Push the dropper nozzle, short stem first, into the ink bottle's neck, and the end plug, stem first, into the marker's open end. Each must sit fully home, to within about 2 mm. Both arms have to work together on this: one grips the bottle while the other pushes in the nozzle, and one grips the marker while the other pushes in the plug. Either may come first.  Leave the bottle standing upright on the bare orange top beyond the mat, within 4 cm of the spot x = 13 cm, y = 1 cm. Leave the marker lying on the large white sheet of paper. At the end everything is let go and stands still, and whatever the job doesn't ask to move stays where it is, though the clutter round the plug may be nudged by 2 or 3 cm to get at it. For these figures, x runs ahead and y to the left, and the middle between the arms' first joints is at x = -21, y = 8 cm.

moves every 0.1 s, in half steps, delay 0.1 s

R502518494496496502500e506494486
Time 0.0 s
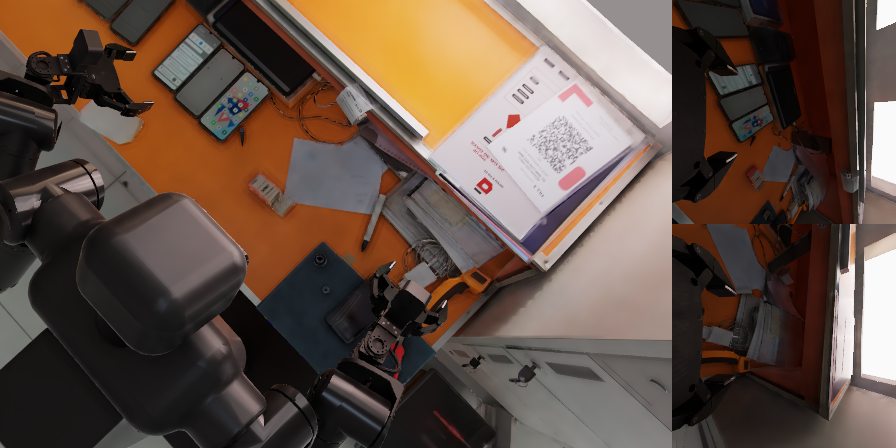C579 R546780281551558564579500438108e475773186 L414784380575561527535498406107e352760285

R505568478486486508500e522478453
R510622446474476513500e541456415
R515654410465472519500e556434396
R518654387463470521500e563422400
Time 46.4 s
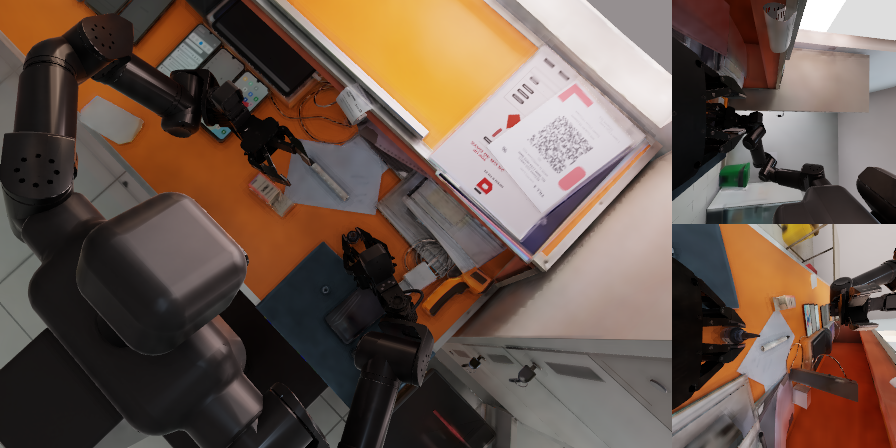C579 R514820307459550576588500548025e505768187 L488774329570479432430500428049e395735368

R498514502
R500508502
R500502504
R500504502
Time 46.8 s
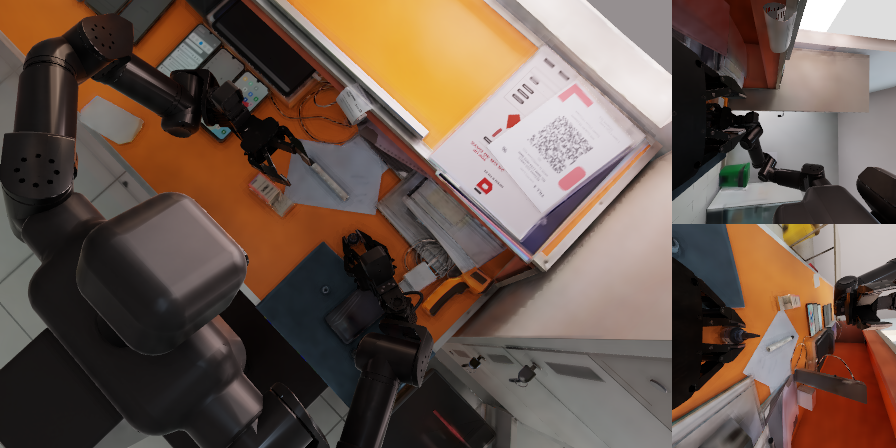C579 R514823307459550576588500548025e505769188 L488774329570479432430500428049e395735368

R500504500500500502514
R500502500500500502508
R500502500498500502506
hold
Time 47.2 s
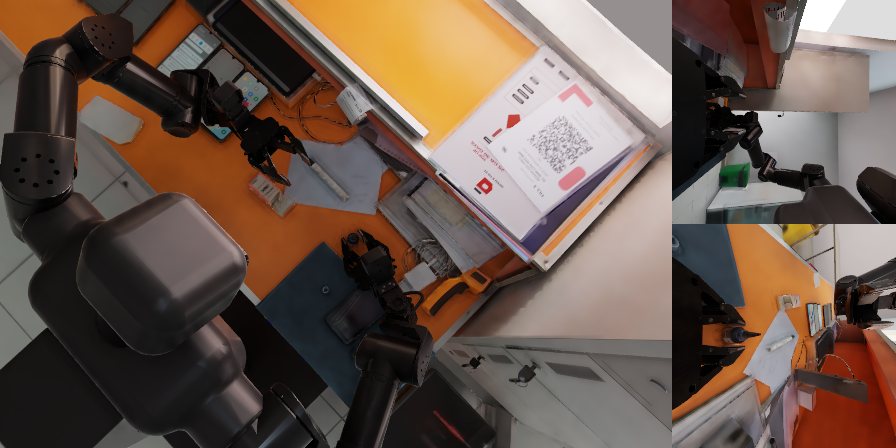C579 R514824307459550576588500548032e505769188 L488774329570479432430500428049e395735368

hold
hold
R502496496500500500519
R504492492500500500519
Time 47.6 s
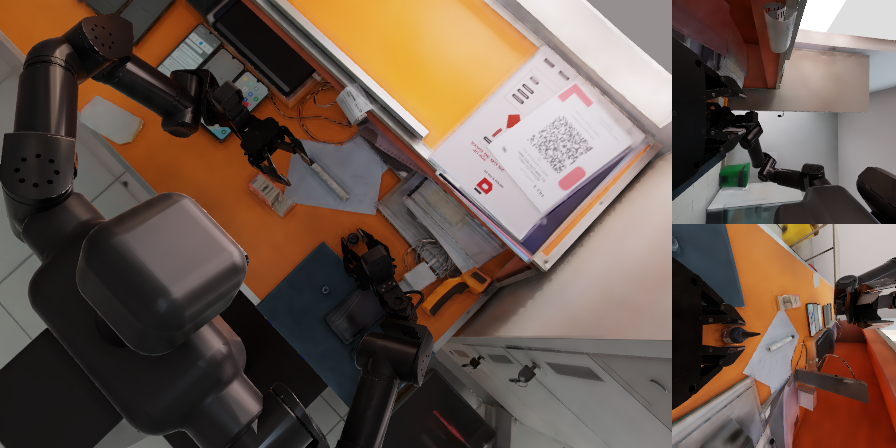C579 R514823307458550576588501548035e505769188 L488774329570479432430500428049e395735368

R517472473500500500518
R528452457500502500508
R534444447500502498509
R530444447500500498506
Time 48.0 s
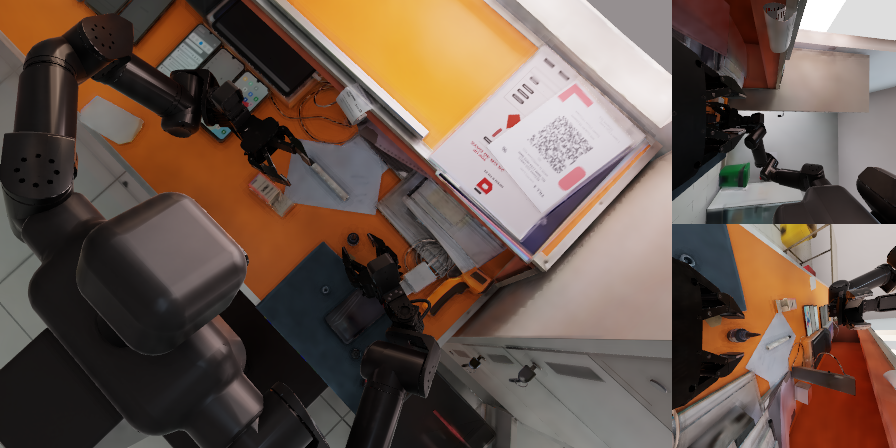C579 R517816302458549576588501548055e507766183 L488774329570479432430500428049e395735368

R519468467
R508492486
R500502496
hold
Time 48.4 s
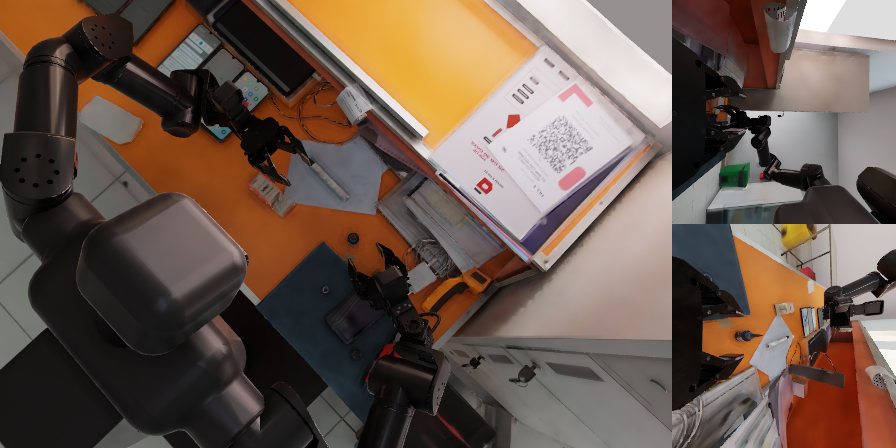C579 R520811296458550576588500548059e508762177 L488774329570479432430500428049e395735368

hold
hold
hold
hold
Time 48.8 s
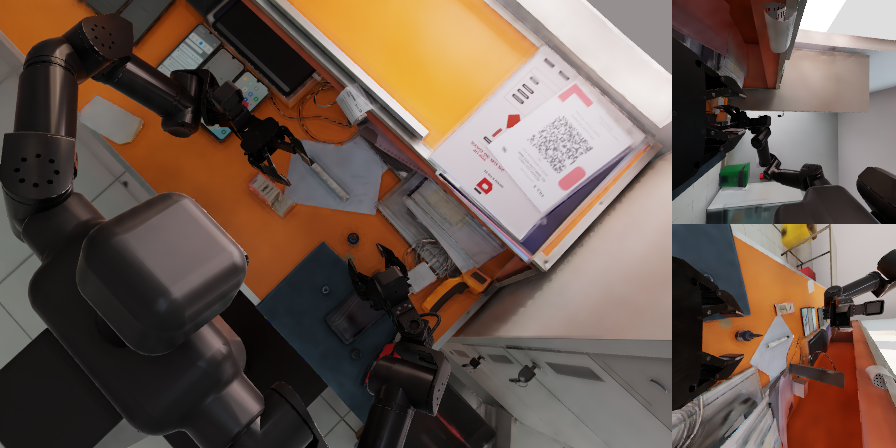C579 R520811296458550576588500548059e508762177 L488774329570479432430500428049e395735368

hold
hold
hold
hold
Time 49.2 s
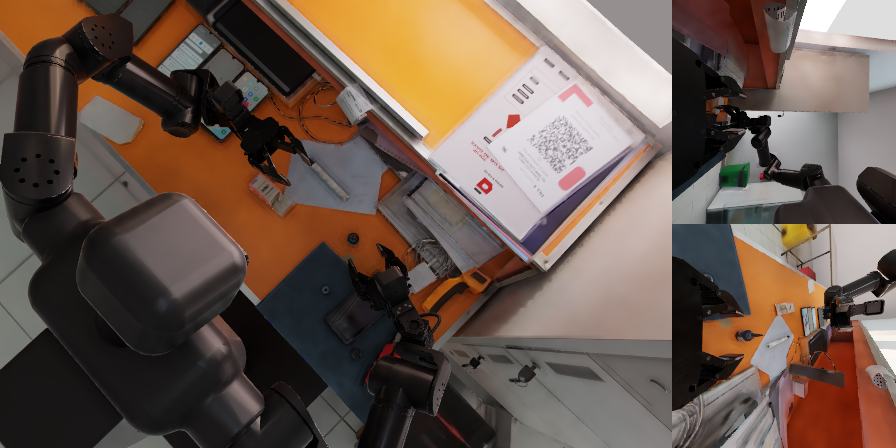C579 R520811296459550576588500548059e508761177 L488774329570479432430500428049e395735368

hold
hold
hold
hold
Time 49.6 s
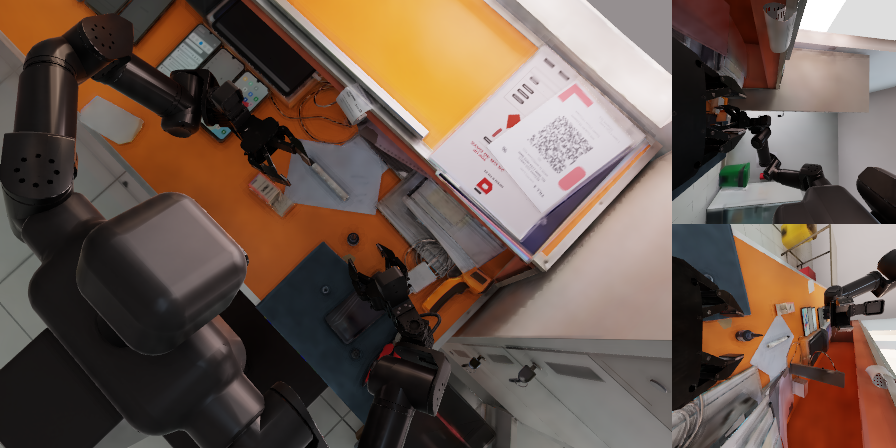C579 R520811296459550576588500548059e508761177 L488774329570479432430500428049e395735368

done
